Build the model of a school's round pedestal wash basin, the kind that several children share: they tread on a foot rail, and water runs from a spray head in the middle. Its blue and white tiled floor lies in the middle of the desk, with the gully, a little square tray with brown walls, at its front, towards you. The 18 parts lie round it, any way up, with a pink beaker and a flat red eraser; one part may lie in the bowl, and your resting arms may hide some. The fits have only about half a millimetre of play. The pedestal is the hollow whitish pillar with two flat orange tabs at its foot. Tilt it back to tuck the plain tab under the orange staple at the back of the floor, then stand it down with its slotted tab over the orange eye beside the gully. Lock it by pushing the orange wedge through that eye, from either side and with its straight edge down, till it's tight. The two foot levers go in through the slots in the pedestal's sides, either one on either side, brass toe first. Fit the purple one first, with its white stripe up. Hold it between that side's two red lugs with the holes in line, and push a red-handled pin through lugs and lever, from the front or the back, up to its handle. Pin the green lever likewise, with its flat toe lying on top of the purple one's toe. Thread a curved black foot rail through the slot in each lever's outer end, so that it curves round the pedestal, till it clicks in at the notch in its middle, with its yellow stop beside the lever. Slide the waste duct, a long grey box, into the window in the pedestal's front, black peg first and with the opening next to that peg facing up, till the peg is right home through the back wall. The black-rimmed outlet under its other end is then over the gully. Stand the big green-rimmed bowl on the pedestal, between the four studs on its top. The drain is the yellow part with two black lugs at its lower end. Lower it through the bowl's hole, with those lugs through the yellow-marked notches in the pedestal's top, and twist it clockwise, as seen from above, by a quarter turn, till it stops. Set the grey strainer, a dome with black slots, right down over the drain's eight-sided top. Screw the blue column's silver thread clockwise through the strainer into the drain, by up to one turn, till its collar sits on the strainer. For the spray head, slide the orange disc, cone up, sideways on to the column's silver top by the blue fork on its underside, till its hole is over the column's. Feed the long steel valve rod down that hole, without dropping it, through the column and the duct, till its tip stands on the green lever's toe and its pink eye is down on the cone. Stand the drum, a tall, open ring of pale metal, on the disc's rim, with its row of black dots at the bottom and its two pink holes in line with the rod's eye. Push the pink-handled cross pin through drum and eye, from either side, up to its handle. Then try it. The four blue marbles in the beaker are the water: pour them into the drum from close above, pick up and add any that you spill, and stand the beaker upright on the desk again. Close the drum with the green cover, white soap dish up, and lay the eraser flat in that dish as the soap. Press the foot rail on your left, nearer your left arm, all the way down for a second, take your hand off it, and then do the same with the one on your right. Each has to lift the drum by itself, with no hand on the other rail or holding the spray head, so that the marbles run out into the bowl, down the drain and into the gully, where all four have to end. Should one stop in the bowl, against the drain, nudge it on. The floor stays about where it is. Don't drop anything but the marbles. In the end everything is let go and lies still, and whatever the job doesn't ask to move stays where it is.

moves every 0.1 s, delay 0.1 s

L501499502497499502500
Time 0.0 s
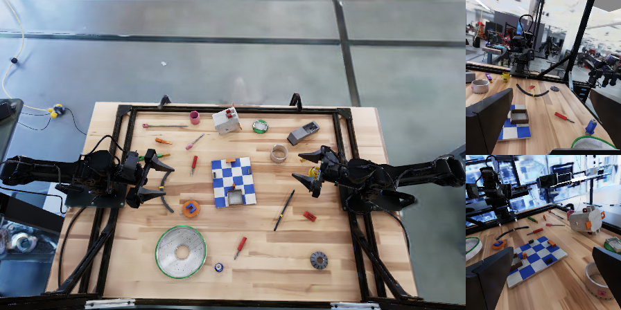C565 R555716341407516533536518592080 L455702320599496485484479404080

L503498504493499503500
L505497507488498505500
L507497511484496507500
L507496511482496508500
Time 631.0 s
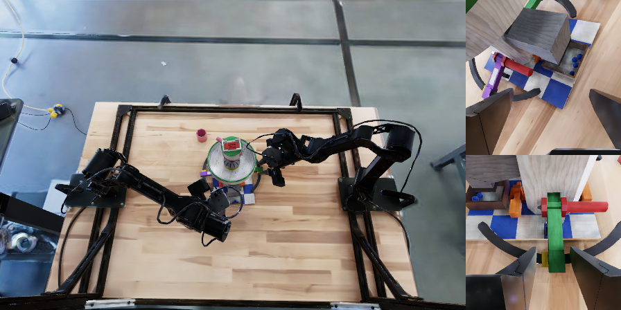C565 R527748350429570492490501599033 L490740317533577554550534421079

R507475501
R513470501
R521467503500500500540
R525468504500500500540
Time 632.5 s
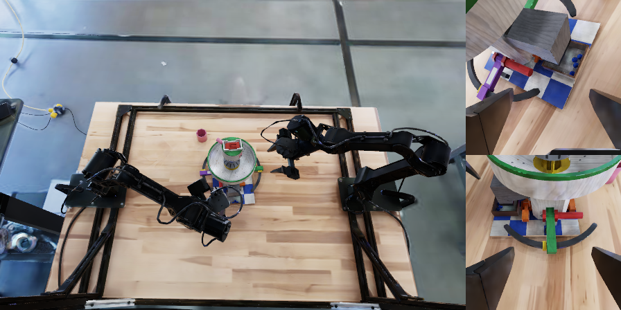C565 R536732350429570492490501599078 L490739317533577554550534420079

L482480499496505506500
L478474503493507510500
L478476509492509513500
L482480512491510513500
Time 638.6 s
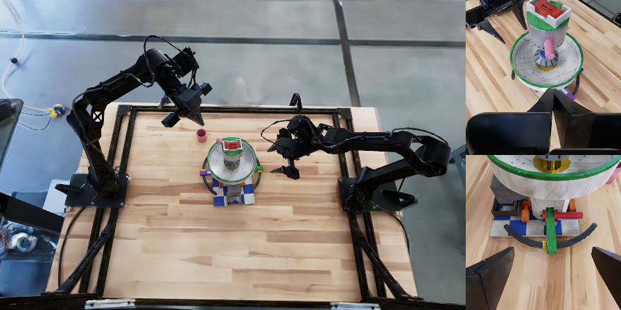C565 R536732350429570492490501599078 L478697367557570456437502422000

L497498502
L497498502
L497498502500500501540
L498498503500500501540
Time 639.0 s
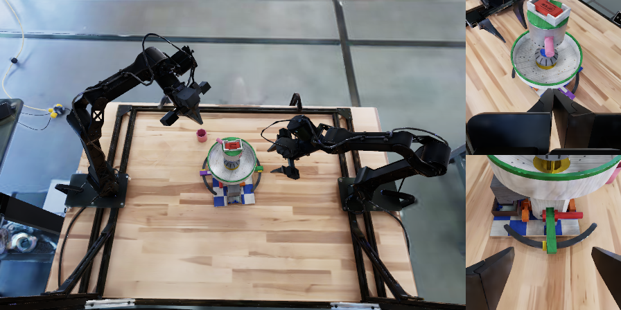C565 R536732350429570492490501599078 L477696367556570456437501422009

L498498502500500500540
L499499500500500500540
L500500500500500500538
L500500501500500500524
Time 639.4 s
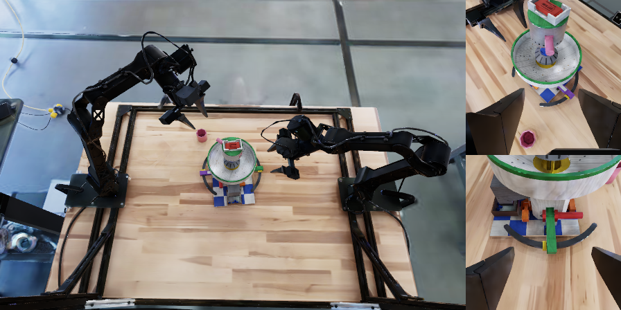C565 R536732350429570492490501599078 L476696368556570456437501422071

L500499500500500499508
hold
hold
hold
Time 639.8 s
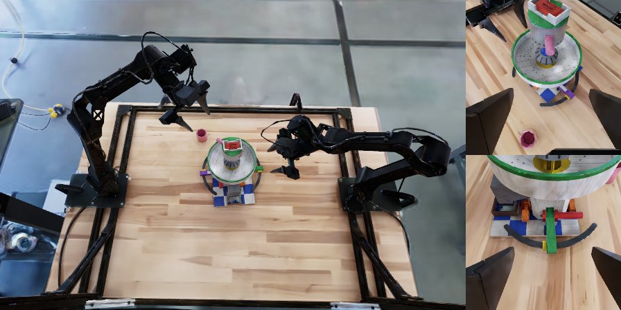C565 R536732350429570492490501599078 L476696368556570456437501422079

hold
hold
hold
hold
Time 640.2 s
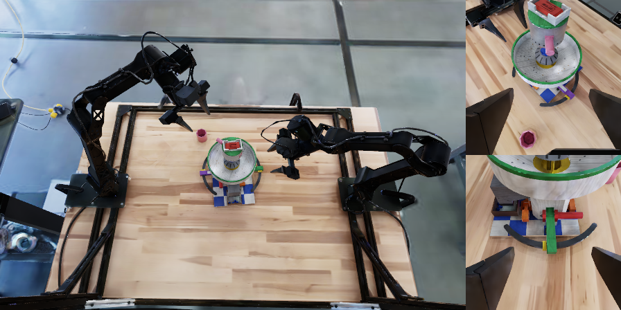C565 R536732350429570492490501599078 L476696368556570456437501422079

hold
hold
hold
hold
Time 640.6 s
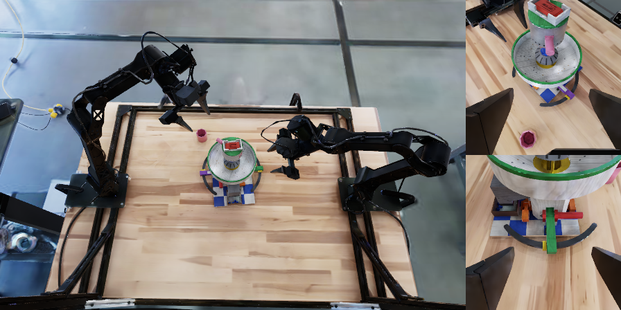C565 R536732350429570492490501599078 L476696368556570456437501422079

hold
hold
hold
hold
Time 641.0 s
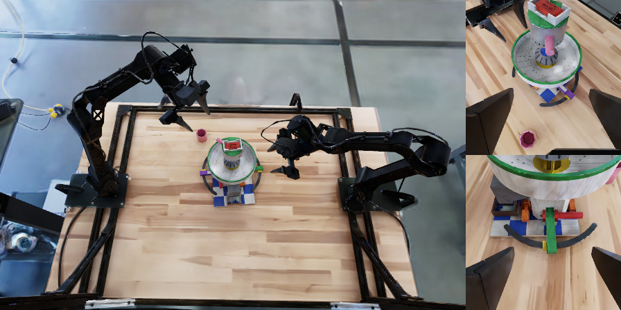C565 R536732350429570492490501599078 L476696368556570456437501422079

done
